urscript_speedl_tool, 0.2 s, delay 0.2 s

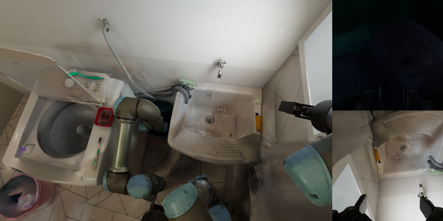R 338 488 186, 13 89 44, -94 -3 33, 87. L -179 1506 502, 37 93 -7, -34 6 -94, 36. Camera 1525, -9 92 39, 100 10 0

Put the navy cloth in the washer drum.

speedl(in_tool([0.000, 0.000, 0.000, 0.00, 0.00, 0.00]), a=5) # right
rq_move(0) # right
speedl(in_tool([0.006, 0.007, -0.018, -0.01, 0.01, 0.00]), a=5) # left
rq_move(255) # left
